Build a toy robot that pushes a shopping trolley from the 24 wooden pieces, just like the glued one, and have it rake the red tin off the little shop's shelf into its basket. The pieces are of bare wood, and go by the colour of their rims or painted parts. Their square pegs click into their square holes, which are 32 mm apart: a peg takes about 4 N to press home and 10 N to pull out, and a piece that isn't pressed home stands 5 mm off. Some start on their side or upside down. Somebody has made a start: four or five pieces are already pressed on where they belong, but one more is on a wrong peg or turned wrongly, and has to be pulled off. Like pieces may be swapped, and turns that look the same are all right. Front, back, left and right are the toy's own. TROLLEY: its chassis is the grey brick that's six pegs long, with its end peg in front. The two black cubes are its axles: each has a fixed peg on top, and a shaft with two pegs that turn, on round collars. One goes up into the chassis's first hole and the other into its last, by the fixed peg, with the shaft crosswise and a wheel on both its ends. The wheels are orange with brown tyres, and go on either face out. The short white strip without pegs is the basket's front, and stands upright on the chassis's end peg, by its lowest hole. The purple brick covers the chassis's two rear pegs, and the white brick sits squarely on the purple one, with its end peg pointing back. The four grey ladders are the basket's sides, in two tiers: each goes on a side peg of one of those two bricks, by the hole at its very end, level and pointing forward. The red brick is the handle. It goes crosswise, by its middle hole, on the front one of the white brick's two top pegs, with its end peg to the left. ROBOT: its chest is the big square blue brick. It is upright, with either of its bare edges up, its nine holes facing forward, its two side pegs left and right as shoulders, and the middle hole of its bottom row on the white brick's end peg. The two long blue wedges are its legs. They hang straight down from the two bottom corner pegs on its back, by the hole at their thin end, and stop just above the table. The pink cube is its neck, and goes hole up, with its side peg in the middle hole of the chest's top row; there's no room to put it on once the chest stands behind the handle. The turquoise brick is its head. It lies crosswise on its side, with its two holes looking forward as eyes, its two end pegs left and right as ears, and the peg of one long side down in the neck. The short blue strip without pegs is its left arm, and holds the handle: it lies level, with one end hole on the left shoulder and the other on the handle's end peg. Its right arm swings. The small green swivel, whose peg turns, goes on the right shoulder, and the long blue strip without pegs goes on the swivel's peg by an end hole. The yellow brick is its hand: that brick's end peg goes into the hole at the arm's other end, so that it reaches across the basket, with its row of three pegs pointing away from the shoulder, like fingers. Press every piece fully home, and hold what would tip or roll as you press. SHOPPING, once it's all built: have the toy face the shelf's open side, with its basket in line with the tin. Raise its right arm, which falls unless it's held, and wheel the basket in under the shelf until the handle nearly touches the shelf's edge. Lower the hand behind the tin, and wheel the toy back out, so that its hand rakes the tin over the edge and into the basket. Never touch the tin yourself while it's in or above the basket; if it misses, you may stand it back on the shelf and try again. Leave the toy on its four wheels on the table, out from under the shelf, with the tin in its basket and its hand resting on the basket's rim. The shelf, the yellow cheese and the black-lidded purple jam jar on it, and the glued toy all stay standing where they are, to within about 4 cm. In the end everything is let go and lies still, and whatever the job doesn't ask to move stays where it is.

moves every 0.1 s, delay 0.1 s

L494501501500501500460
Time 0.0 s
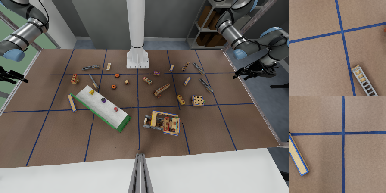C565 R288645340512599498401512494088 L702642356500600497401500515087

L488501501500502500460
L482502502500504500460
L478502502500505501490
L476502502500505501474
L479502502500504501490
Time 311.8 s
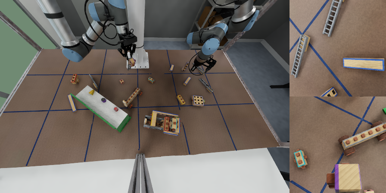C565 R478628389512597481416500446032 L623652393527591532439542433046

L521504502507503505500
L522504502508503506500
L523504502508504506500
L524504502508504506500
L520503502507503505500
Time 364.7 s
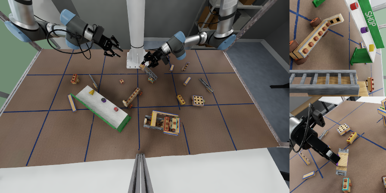C565 R463614387579560491459543420041 L505636378424560474439421496063

R479487499 L499504496498508495490
R478487499 L499504496498508495490
R478487499 L499504497498508495490
R482489499 L499503497499506496490
R482488499 L499503497499506496490
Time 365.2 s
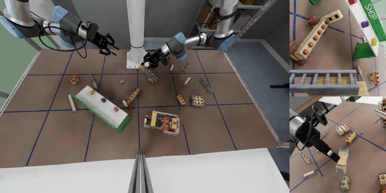C565 R457611387579560491459543420041 L505637377425563478435424503063

R482488499 L499503497499506496490
R480487499 L499503497499507496490
R479487499 L499503497498508496490
R478487499 L499503497498508495490
R478487499 L499503497498508495490
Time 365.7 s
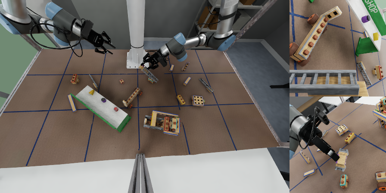C565 R451608387579560491459543420041 L504638377426565483433427509063

R478487499 L499503497498508495490
R483489500 L499502497499506496490
R483489500 L499502497499506496490
R482488500 L499502497499507496490
R481488500 L499503497498508495490
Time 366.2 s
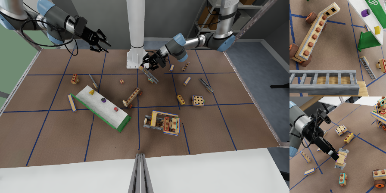C565 R446605386579560491459543420041 L504639376428568487430430515063

R479487499 L499503497498508495490
R478487499 L499503496498508495490
R478486499 L499503496498509495490
R481488500 L500503497498508495490
R481487500 L500503496498509495490
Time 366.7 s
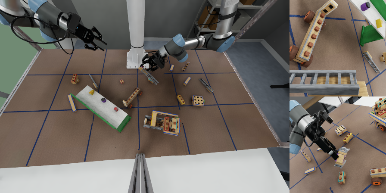C565 R439602386579560491459543420041 L504640375431572492429434523063

R481487500 L499504496498510494490
R480487500 L499504496497512493490
R479487500 L499504495497513492490
R484490500 L498506494496517489490
R489492500 L498507493495521487490
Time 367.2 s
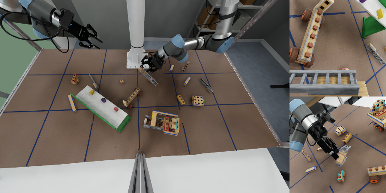C565 R433598386579560491459543420041 L503641374435576497428440534063

R493495500 L498508493494524485490
R496496500 L498508492494527484490
R498497500 L498508492494528484490
R499498500 L498508492494528483490
L498507491494528483490
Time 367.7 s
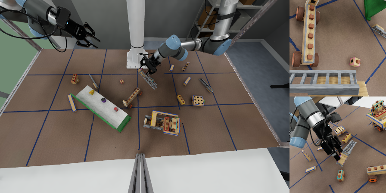C565 R432597386579560491459543420041 L503644372449586507431454556063

L498507491494528483490
L499507491494529483490
L499507492494529483490
L499507492494529483490
L499508491493529483490
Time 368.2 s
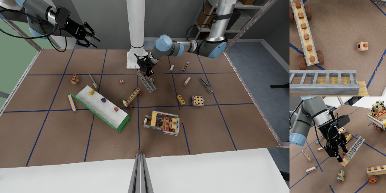C565 R432597386580560491459543420041 L502646369468594513444470578063

L498508492493529483490
L498508491493529483490
L499508491494528483490
L499508491494528483490
L499508491494528482490
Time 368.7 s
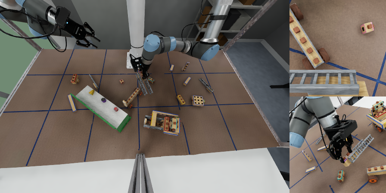C565 R432597386580560491459543420041 L501649367491599512469486594063

L498507490493529482490
L498507490493529482490
L498507490493529483490
L498508490493529483490
L497508489493529483490
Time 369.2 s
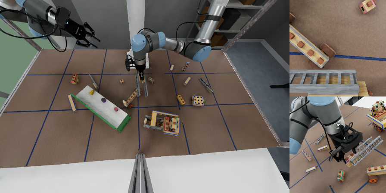C565 R432597386580560491459543420041 L501652364512599504496496600063

L497508489493529483490
L497508489494528483490
L497506491495522486490
L497506491496520487490
L497505492496518489490
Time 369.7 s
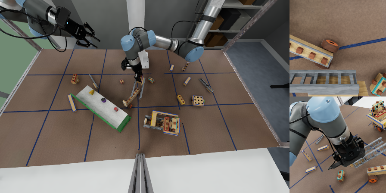C565 R432597386580560491459543420041 L500654361526596494521501598063

L498505492496517489490
L498504493497514492490
L498504494497512492490
L498504494497511493490
L498503494497511493490
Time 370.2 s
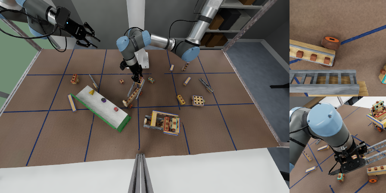C565 R432597386580560491459543420041 L500656359533593486536501593063

L498503494497511494490
L498503494497510494490
L498503495498509495490
L498502495498507495490
L498502496498506496490
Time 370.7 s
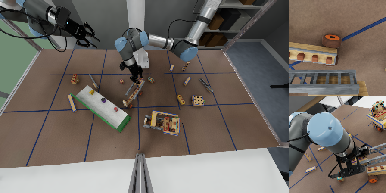C565 R432597386580560491459543420041 L499657357537591480545501589063

L498502496498506496490
L499502496499505497490
L499502496499505497490
L499502496499505497490
L498502496499505497490
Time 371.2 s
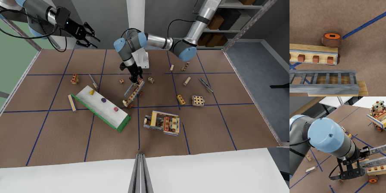C565 R432597386580560491459543420041 L499658356539589477550501587063

L498501496499505497490
L498501497498505497490
L498501497498505497490
L498501497498505497490
L498501497499504498490
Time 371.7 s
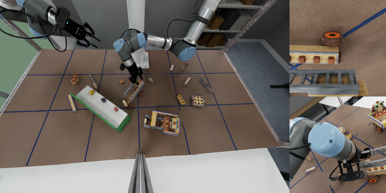C565 R432597386580560491459543420041 L499659356541587473554500584063

L498501497499503499490
L498500498
L499500498
hold
hold
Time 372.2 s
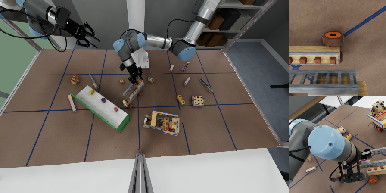C565 R432597386580560491459543420041 L498659355541587471557501582063

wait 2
L497504497
L494508493
L491511490
L489512488
L489511487
L490512488
L491512489
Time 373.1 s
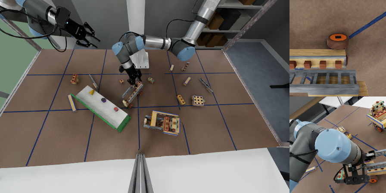C565 R432597386580560491459543420041 L496663352541587471557500582063

L492511490
L492511492
L493510493
L494509494
L494508494
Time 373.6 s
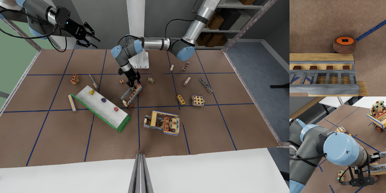C565 R432597386580560491459543420041 L494667349541587471557500582063

L496505495
L496505497
L497505498
L498505499
L498505499
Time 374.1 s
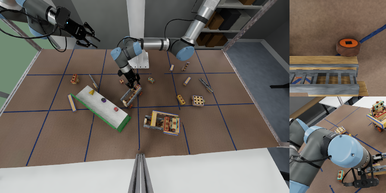C565 R432597386580560491459543420041 L493669348541587471557500582063

L498505499
L498505500
L498505500
L498504500
L498504500
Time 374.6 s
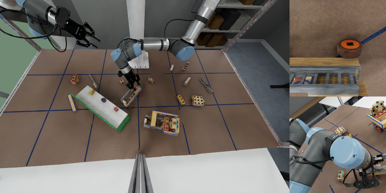C565 R432597386580560491459543420042 L493670348541587471557501582063

L498503501
L499503501
L499503501
L499503501
L499504501
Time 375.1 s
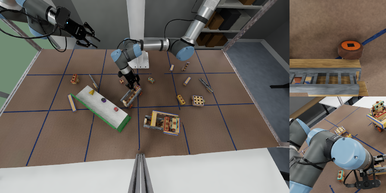C565 R432597386580560491459543420042 L492671348541587471557501582063

L499504501
L499505501
L500505501
L500504501
L500503501
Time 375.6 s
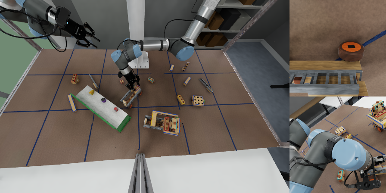C565 R432597386580560491459543420042 L492673348541587471557501582063

L500503501
L500502501
hold
hold
hold
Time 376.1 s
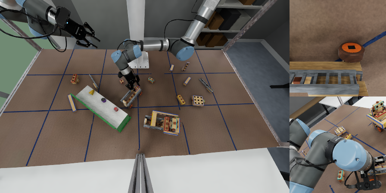C565 R432597386580560491459543420042 L492673348541587472557500582063

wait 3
L500500501
L500501501
L500502501
L500503500
L500503500
L500503500
L500504500
L500504499
L500503499
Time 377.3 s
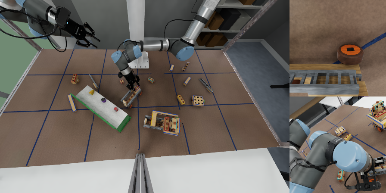C565 R432597386580560491459543420042 L492674348541587472557500582063

L500500500
L500500500
L500499500
L500498500
L500497500
L500497500
L500497500
L500496500
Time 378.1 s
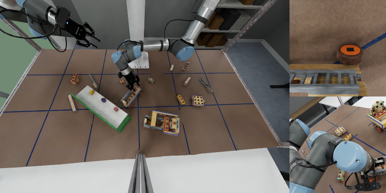C565 R432597386580560491459543420042 L492674348541587472557500582063

L500494500
L499494500
L499495500
L499497499
L499498499
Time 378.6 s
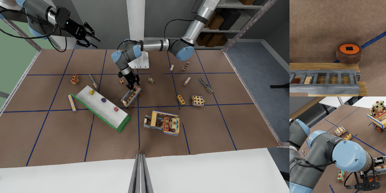C565 R432597386580560491459543420042 L492673348541587472557500582063

L499498499
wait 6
L501501499
L501502499500500501490
L501503499
L501503499501500502490
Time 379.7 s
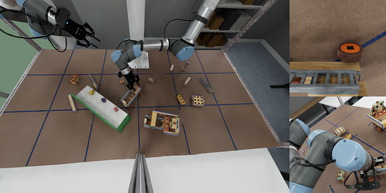C565 R432597386580560491459543420042 L492673348540587471557501582063

L502504499
L502503499
L501503500
L501503500
L501504500
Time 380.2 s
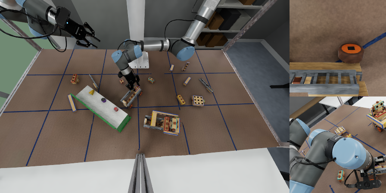C565 R432597386580560491459543420042 L492673348539588472557501582063

L501505500
L501505500
L501505500
L501505500
L501505500
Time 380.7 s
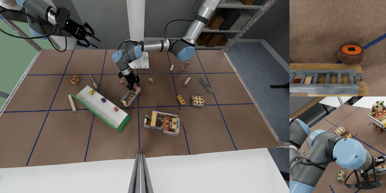C565 R432597386580560491459543420042 L492674347539588472557501582063

L501504501
L501503501
L501502501
L500502501
L500502501
L500502501
hold
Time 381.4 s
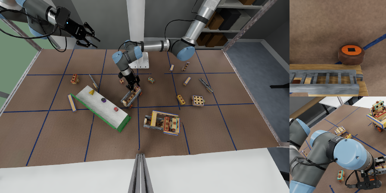C565 R432597386580560491459543420042 L492675347539588472557501582063

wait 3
L500500499
L500501499
hold
L500502499
L500503499
L500503500
L500504500
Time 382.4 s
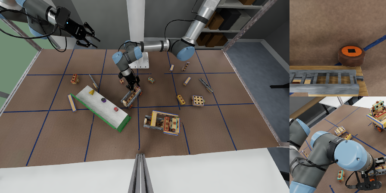C565 R432597386580560491459543420042 L492676348539588472557501582063

L501504500
L501504500
L501504500
L501504500
L501503501
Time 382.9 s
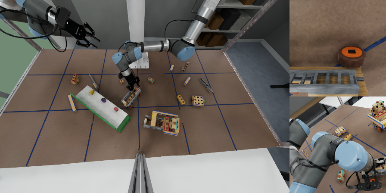C565 R432597386580560491459543420042 L492677347539588472557501582063

L501502501
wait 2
L501502500
L501502500
L501502500
L501502500
L501502500
L501502500
L502502500
L502502500
L502502500
L502502500
L502502500500500500514
L502502500500500500510
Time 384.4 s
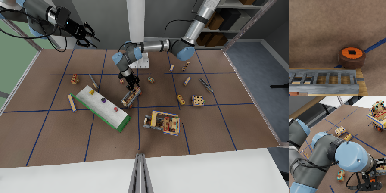C565 R432597386580560491459543420042 L492677347539588472557501582063

L502502500500500500510
L502502501500500500510
L502501501500499499508
hold
hold
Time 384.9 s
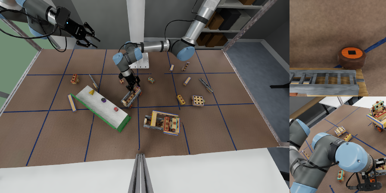C565 R432597386580560491459543420042 L492678348539588472556501583073

hold
hold
hold
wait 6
R495503500499500500505 L499498501
R491507500499499501505 L497495502
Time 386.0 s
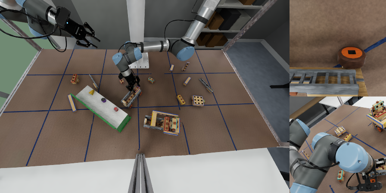C565 R432597386580560491459543420042 L492678348540588472556501583074

R486511500498499501505 L496491502
R483514499498499502505 L495488503
R481515499498499502500 L494487503
R484512499 L495489503
R484513499499499502500 L495489503
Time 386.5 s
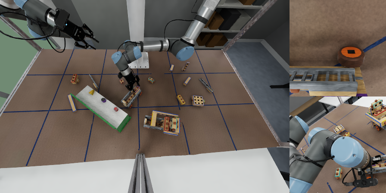C565 R427600386579561491459541418047 L491675348540587472556501583074

R484513499498498502500 L495489504500499501500
R482514499498498502500 L495487504
R481515499498498502500 L495487504499497501500
R480515499498498503500 L494486505499497501500
R480516499498498503500 L494486505499497501500
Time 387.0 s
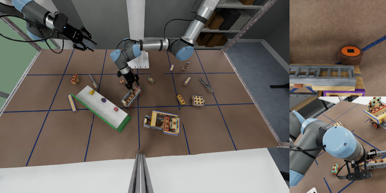C565 R422604386578562491460538417047 L490672349540588472555501584074

R480516499498498503500 L494486505500497501500
R483514499498499502500 L495488505
R483514499498499502500 L498490504500496502500
R482514499498498502500 L501492505499494502500
R481514499497498503500 L503493504499493502500
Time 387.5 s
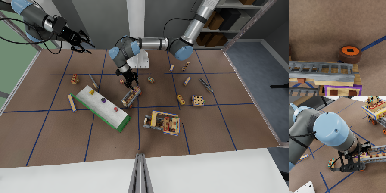C565 R417609386576564491460536415047 L489668351540588473552502585074

R480515499497498503500 L505493504498492502500
R480515499497498503500 L506493503499491502500
R480516499497498503500 L507494503499491503500
R480516499498497503500 L508494503499491503500
R482514499498498503500 L507495503499492502500
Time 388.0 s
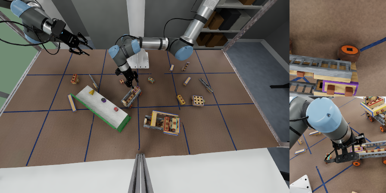C565 R411613385575566491461532414047 L490666352540588475545505589074

R482514499498498503500 L509496503499492502500
R482514499498498503500 L511497503499492502500
R481514499498497503500 L512497503498491502500
R481515499497497503500 L513497503498491502500
R480515499497497503500 L514497503498491502500
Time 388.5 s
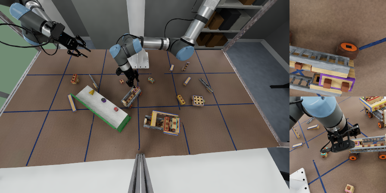C565 R406617385573568491463529412047 L492665352540589477537508592074

R480516499497497503500 L514497503498491502500
R479516499497497504500 L514497503499491502500
R482514500498498503500 L512498502499492502500
R482514500498498503500 L513498502499492502472
R482514500498497503500 L514498503499492502472
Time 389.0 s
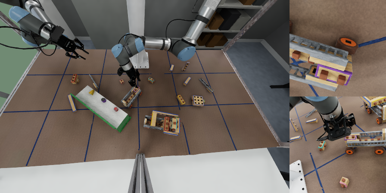C565 R400621385571570491464525410047 L496664353540589478529510595074

R482514499498497503500 L515498503499491502472
R481515499498497503500 L516498503499491502490
R480515499498497503500 L517498503499491503487
R480516499497497503500 L517498503498491503500
R479516499497497504500 L517498503498491503500
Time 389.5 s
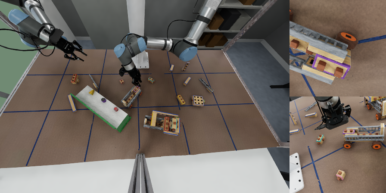C565 R395626385569572492466522408047 L500664354540590481521512597046

R482514500498497503500 L515499503499492502500
R482513500498497503500 L515499503499492502500
R482514500498497503500 L516499503499492502500
R481514499498497503500 L517499503499492502500
R481515499498497503500 L518499503499491502500
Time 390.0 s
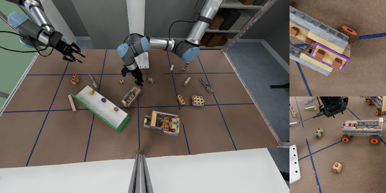C565 R390630385567574492468519407047 L504663355539590482512514598046

R480515499498496503500 L519499503499491502500
R480516499498496503500 L519499503498491502500
R479516499498496503500 L520499503498491502500
R482514500498497503500 L517500503499492502500
R482513500498497503500 L517500503499492502500
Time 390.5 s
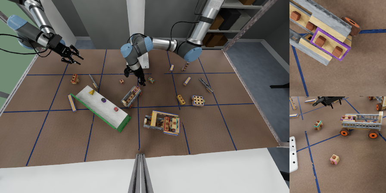C565 R384634384565576493472516405047 L510663355539591484503516599046

R482514500498497503500 L518500503499492502500
R481514500498497503500 L519500503499492502500
R481515499498496503500 L520500503499491502500
R480515499498496503500 L520500503498491503500
R480516499498496503500 L520499503498491503500
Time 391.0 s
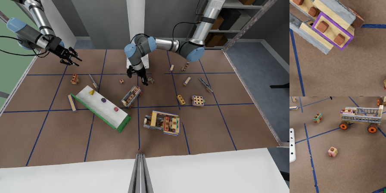C565 R378638384562578494474513404047 L515663356538591486495517598046

R480516499498496503500 L521499503498491503500
R482514500498497503500 L517499503499492502500
R482513500498497502500 L518500503499492502500
R482513500499497502500 L518500503499492502500
R481514500499497502500 L520500503499492502500
